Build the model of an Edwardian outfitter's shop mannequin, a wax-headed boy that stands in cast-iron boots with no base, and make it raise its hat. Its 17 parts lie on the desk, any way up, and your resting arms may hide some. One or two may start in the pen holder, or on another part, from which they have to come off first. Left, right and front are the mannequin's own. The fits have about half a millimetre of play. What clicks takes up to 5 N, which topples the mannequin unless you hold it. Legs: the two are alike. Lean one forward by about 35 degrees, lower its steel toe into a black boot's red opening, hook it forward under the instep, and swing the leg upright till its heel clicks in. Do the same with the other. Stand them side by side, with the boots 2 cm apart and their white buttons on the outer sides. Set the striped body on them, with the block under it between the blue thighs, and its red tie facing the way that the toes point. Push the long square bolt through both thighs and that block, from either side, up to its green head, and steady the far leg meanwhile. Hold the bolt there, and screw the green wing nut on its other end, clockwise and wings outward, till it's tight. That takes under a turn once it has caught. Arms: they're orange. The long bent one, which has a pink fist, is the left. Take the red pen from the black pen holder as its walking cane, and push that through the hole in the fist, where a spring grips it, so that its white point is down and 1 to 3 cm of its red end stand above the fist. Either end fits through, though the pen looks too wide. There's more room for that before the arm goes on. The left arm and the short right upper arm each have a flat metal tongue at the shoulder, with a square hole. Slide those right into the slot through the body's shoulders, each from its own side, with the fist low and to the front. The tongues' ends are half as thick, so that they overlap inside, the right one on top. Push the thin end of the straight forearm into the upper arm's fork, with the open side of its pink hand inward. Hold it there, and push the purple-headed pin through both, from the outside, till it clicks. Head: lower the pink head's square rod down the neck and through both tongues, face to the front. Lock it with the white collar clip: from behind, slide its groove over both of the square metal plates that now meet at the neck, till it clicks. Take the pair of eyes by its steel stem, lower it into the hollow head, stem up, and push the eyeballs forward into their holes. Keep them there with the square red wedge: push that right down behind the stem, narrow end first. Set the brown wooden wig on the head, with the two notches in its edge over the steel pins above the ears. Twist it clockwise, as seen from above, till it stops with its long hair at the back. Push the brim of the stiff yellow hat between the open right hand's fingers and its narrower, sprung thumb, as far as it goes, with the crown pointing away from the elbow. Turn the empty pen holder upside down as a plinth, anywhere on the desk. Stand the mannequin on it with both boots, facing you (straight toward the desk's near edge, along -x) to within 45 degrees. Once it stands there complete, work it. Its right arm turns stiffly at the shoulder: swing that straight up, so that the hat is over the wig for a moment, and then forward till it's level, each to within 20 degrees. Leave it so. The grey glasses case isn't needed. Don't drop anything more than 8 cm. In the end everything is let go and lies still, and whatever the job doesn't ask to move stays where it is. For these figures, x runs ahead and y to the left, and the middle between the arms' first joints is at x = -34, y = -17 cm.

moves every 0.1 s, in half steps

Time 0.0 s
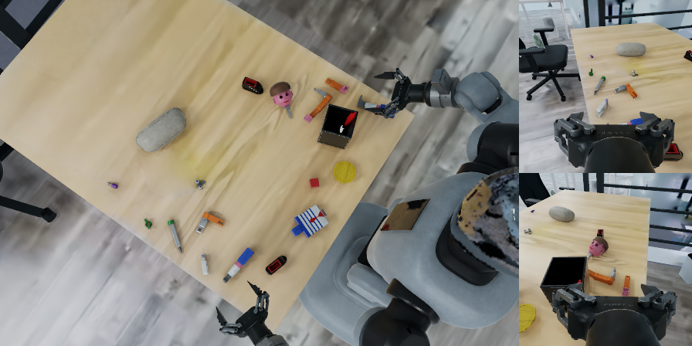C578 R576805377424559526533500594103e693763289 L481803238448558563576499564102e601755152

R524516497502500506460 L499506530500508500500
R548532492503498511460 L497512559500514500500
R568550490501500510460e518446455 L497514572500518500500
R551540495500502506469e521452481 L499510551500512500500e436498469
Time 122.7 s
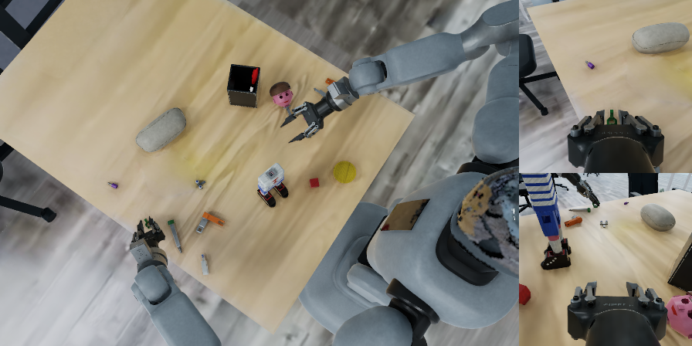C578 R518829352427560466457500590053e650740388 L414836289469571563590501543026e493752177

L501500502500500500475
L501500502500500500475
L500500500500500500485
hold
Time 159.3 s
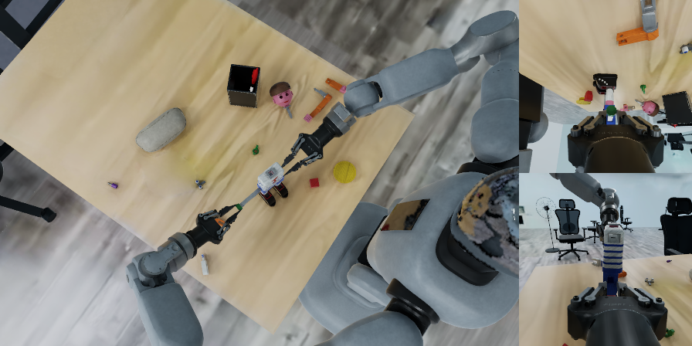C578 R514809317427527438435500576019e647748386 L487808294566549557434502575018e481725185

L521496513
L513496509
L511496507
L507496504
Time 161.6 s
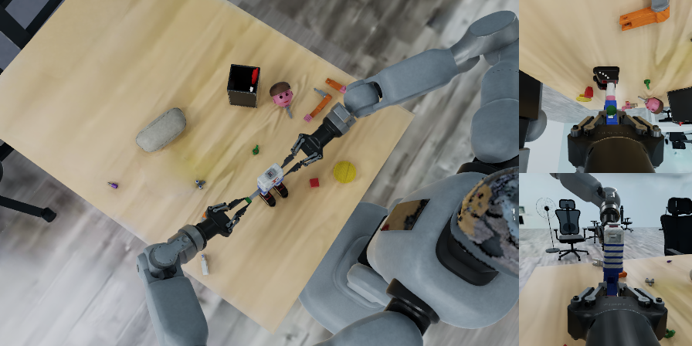C578 R514809317427527438435500576019e647748386 L493808298567549556434502575018e480725186

L511500509
L506500507
L503500503
L503500503
L503500503
L503502503
L503502503
L503500503
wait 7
L511500507
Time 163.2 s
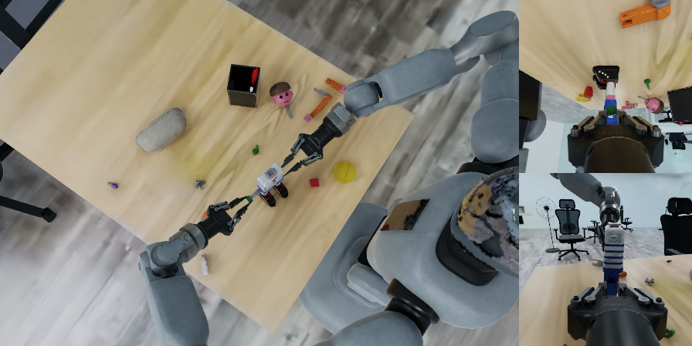C578 R514809317427527438435500576019e647748386 L493808299566549556434502575018e480725186

L516500512
L519500515
R501498496 L524498516
R500498494 L525498515
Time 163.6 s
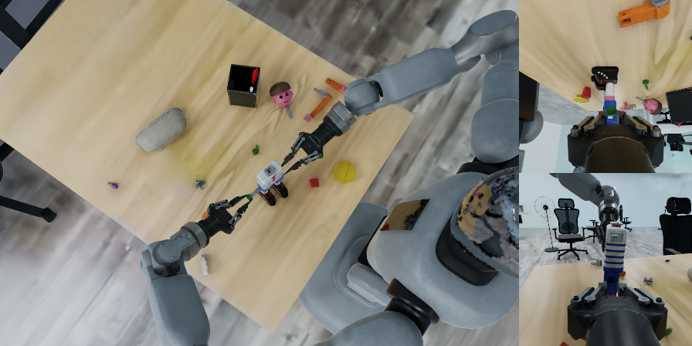C578 R514809318426528438436499577019e647747386 L493808300565550557433502574018e480724186

R500498492 L528498517
R500498492 L532496517
R499498490 L535496519
R498498488 L534496517501506498490
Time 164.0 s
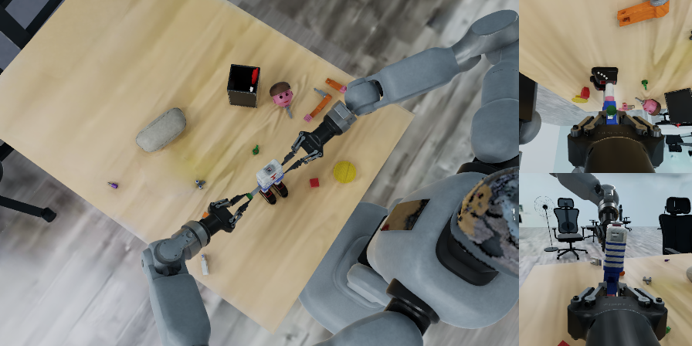C578 R514809319426528439436499577018e647747386 L493808301564551557432502574018e480724186

R498498488 L534496517501506498490
R500498487 L534496515503506497490
R500498487 L536496514503506495490
R498496486 L536496514503506495490
R498496486 L535496512503506495490
R500498485 L533496513503506495490
R500498485 L533496513503506497490
R498496486 L533496513503506497490
R498496486 L535496512503506497490
R500498485 L535496512503506495490
R500498485 L535496512503506495490
R498496486 L533496513503506495490
R498496486 L533494513503506497490
R500498485 L530496508503506497490
R500498485 L524496503503506495490
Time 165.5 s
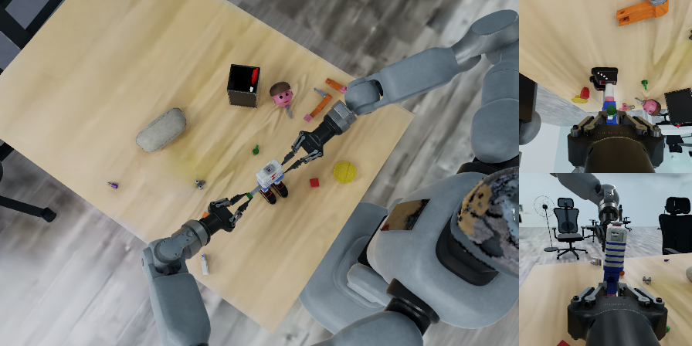C578 R514809319426528439436499577018e647747386 L493809301564551557433502574019e480724186

R500496485 L521496502503506495490
R498496486 L515496500
R498496486 L515496500
R498496488 L510496497
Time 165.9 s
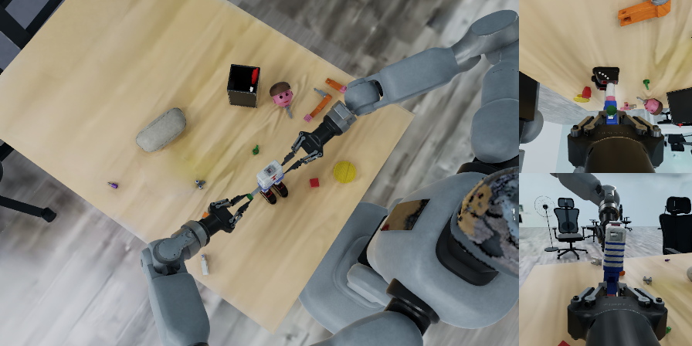C578 R514809318426528439436499577018e647747386 L494808301566550556434503575018e480725186

R498496488 L505496496
R499498490 L505496496
R500496492 L504496501
R500496494 L505496503
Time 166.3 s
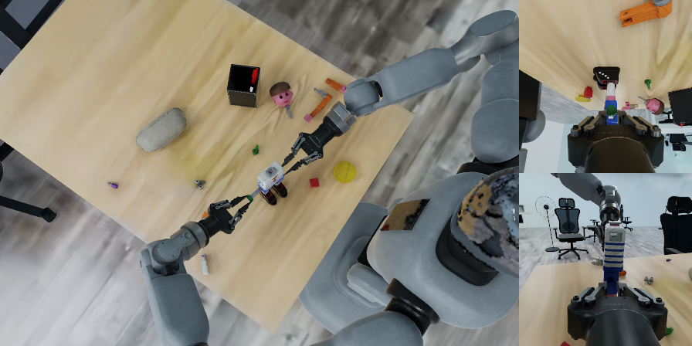C578 R514809318427528438436500576018e647747386 L494808300566550556434503575018e480725187

R498496494 L505498503
R498496494 L505498503
R498496494 L505496503
R500496494 L505496503
R500496494 L505498503
R498496494 L505498503
R498496494 L505496503
R500496494 L505496503
R500496494 L505498503
R498496494 L505498503
R498496494 L505496503
R500496494 L502496501499500502490
R500496494 L498498501495500504490
R500496494 L502498499491502497490
R498496494 L504500501486502489490
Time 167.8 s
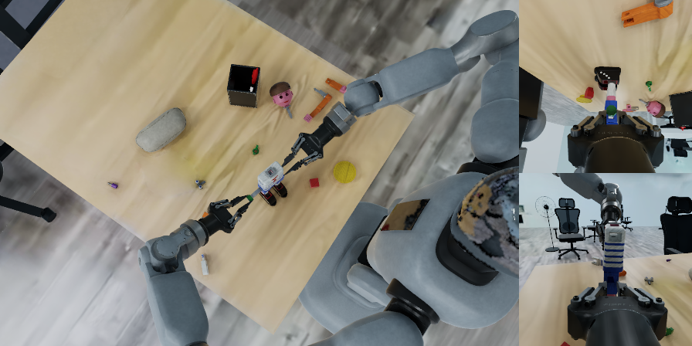C578 R514809317427528438436500576018e647747386 L494808300567552553435507575018e480724187

R498496494 L501500504503500503490
R498498494 L502502506522500518490
R500498494 L506500505505500503490
R500496494 L507498504480500483490
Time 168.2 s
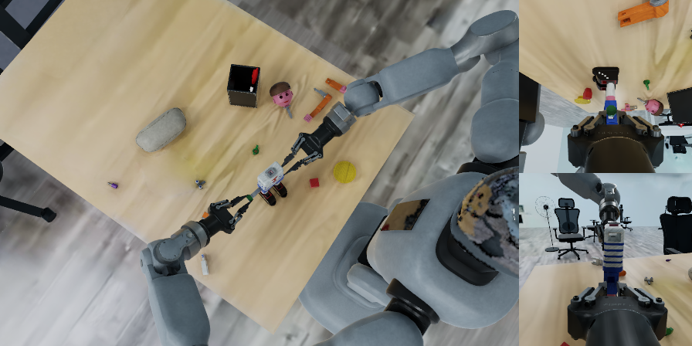C578 R514809318426528438436500577018e647747386 L494808300566552554434505575018e480724186

R498496494 L506498505497502497490
R500496494 L507500504522500516490
R500498494 L511500503505500503490
R500496494 L512502505480500481490
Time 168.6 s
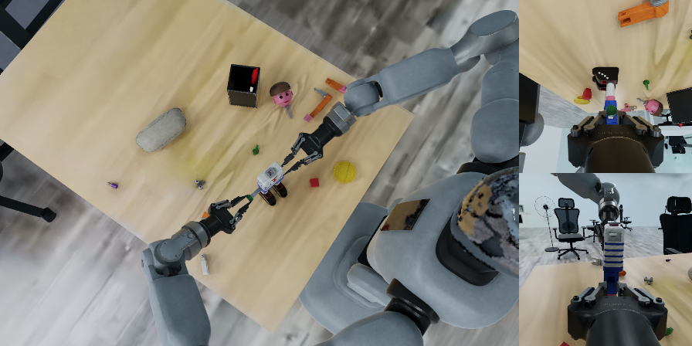C578 R514809318426528438436500577018e647747386 L494808300566552555434505575018e480724185

R500496494 L509500508497502497490e498514509
R500496494 L507500510522502516490e514512471
R500496494 L512498507512500505490
R500496494 L514498504493500492490
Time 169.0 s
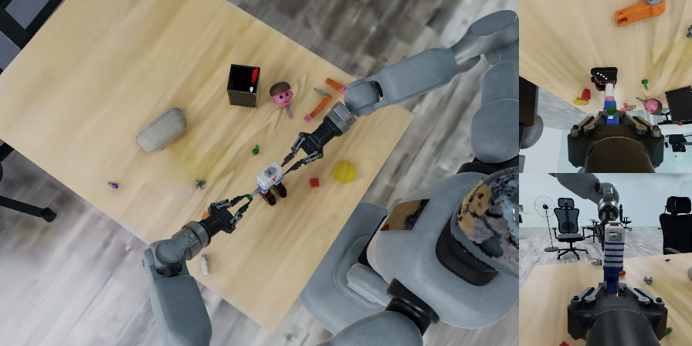C578 R514809318426528439436500577018e647747386 L493808300564552556434500575018e481725184

R500496492 L512498507493502492490
R500496492 L511498507
R500496492 L512498507
R500496492 L512498507
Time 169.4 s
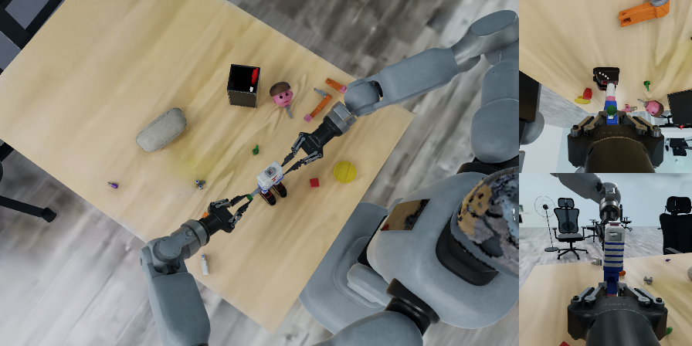C578 R514809318426528439436500577018e647747386 L493808300565552555434503575018e480725186

R500496494 L512498507
R500496494 L512498507
R500496492 L512498507
R500496492 L512498507
R500496492 L512498507
R500496494 L512498507
R500496494 L512498507
R500496492 L512498507
R500496492 L512498507
R500496492 L507498502
R500496492 L504498499
R500496494 L499498498
R500496494 L496498495
R498496494 L497498497
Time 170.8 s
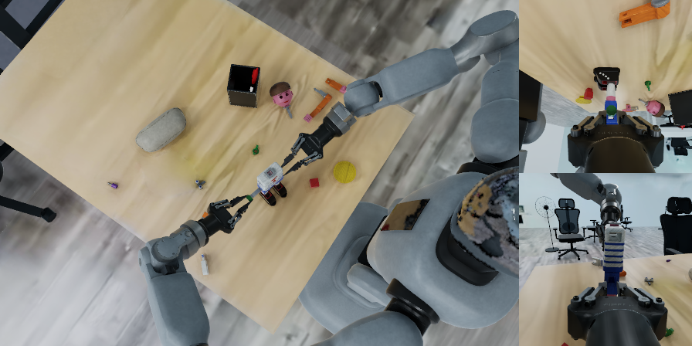C578 R514809317427528438435500576018e647748386 L494808300566552554435504576018e480725186

R499498496
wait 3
L498500501
L500500500501500502490
L502500499493500498490
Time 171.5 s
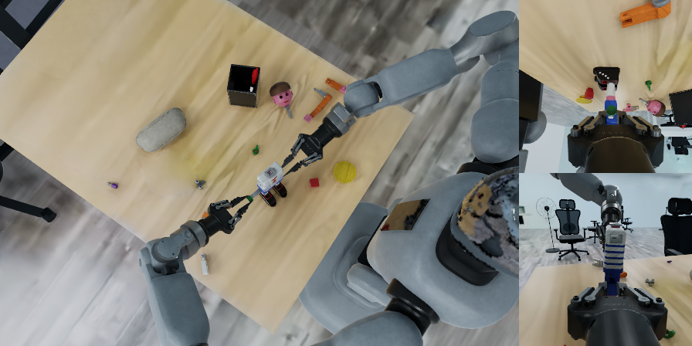C578 R514809317427527438435500576018e647748386 L494808299566552554435504576018e480725186

L504500499487500491490
L501502502503500503490
L499504504522500518490
L505500503503500503490
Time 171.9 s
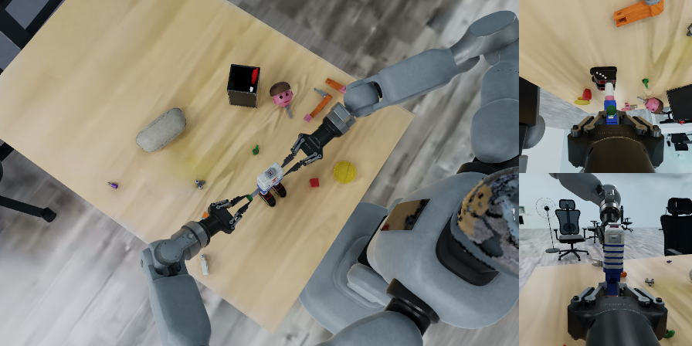C578 R514809317427527438435500576018e647748386 L494808300565552556435500576018e481725185

L506496500478500482490
L502498501495502497490
L502502499520500519490
L506502498503498503490
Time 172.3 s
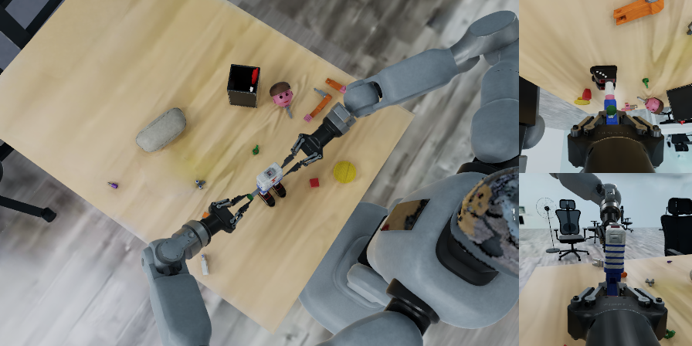C578 R514809317427527438435500576018e647748386 L494808300565552556435500576018e481725185

L508504498480500481490
L501504504495502497490
L495502506518500518490
L502500501503498503490e506510486
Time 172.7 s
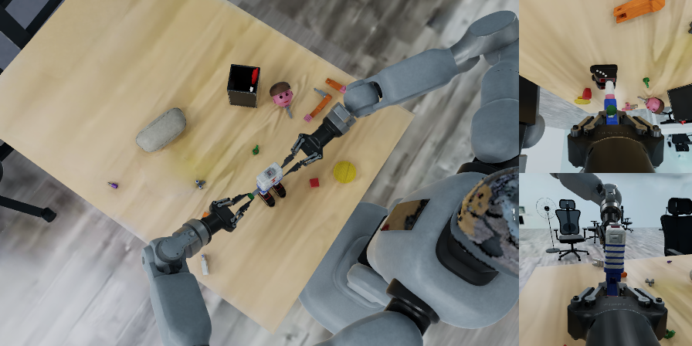C578 R514809317427527438435500576018e647748386 L495808301565552556435500576018e480725186

L506498498480500483490e496514520
L502500501489500493490
L501504502509500508490
L504502501508500506490
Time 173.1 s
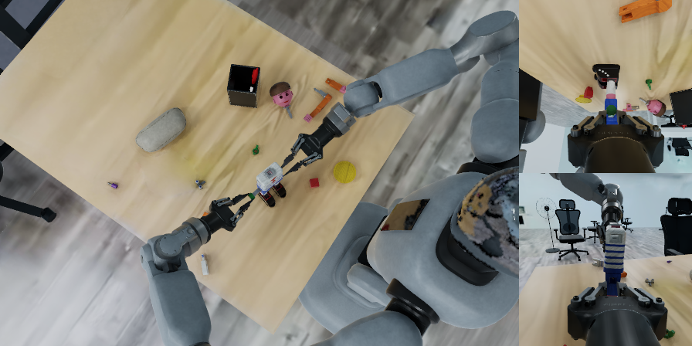C578 R514809317427527438435500576018e647748386 L495808301566552554435503576018e480727186

L504502499
hold
hold
L507502504
L514502511
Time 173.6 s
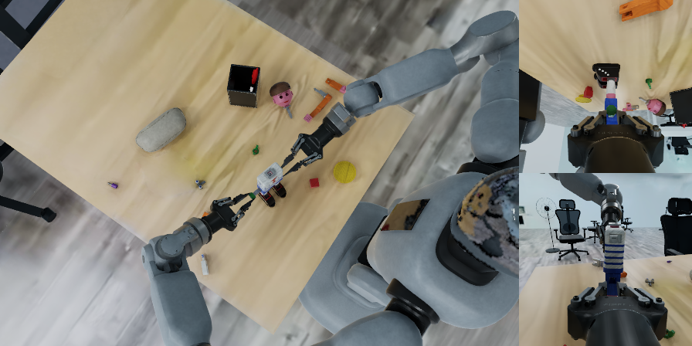C578 R514809317427527438435500576018e647748386 L496808302566552555435503576018e480727186

L519502513
L516502512
L513502509
L510502505
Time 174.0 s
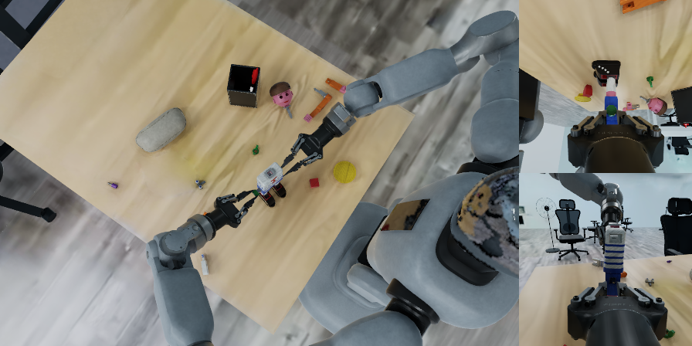C578 R514809317427527438435500576018e647748386 L498808304566552555435503576018e480727186

L512502507
L516502510
L518502511
L518502511
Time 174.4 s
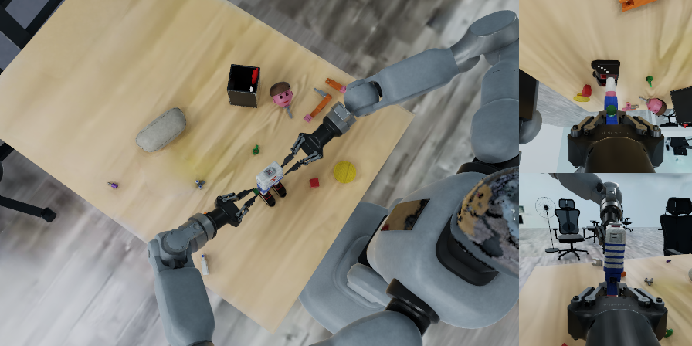C578 R514809317426527438436500576018e647748386 L498808304565552555434503575018e480727186

L519500509
R501498496 L519500507
R501498496 L519502507
R500498494 L516502506
R500498494 L516502506
R500498494 L516502506
R500498494 L516502506
R500498494 L516502506
R500498494 L516502504
R500498494 L516502504
R500498494 L516502504
R500498494 L516502504
R500498494 L516502504
R500498494 L516502504
R500498494 L511502503
R500498494 L506500500500500500490
R500498494 L506500500
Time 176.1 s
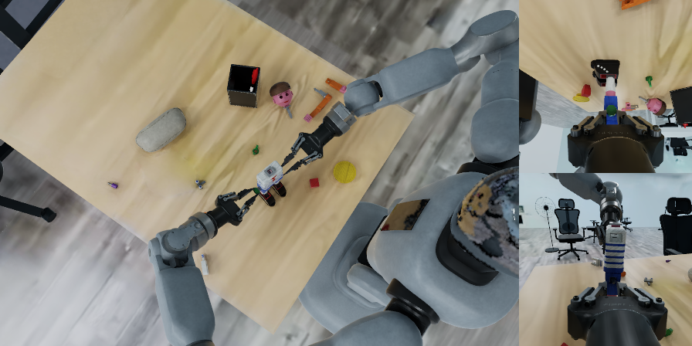C578 R514809318426527438436500577018e647747386 L498808305565552555434503575018e480727187

R500498494 L501502498
R500498494 L497502497498500499490
R500498494 L497500497
hold
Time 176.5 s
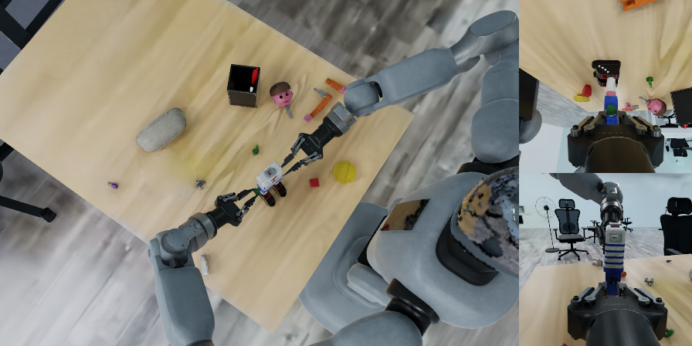C578 R514809317426527438435500576018e647748386 L498808304565552555434504575018e480727187

hold
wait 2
L500502500502498501490
L500502500505500503490
L502502499499500496490
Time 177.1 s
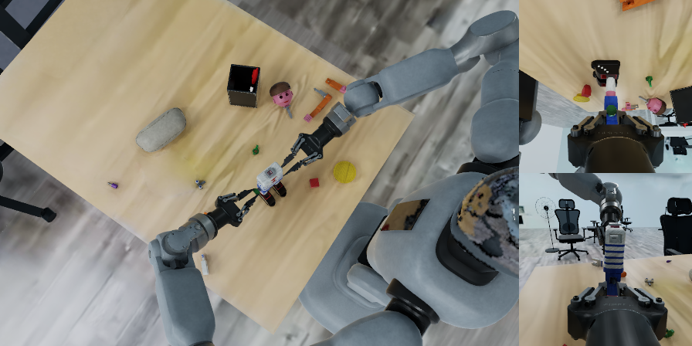C578 R514809317426527438436500576018e647748386 L498808304565552555434503575018e480727186

L502502499489500491490
L501502504503500503490
L502502506522500518490
L503500503505498503490
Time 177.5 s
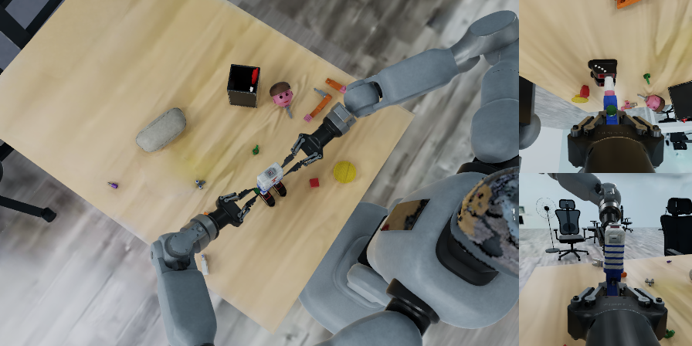C578 R514808317427527438435500576018e647748386 L499808305564551557434499575018e481727185

L502500501480498483490
L501500502496500499490
L501502502520500519490
L504502501505500503490
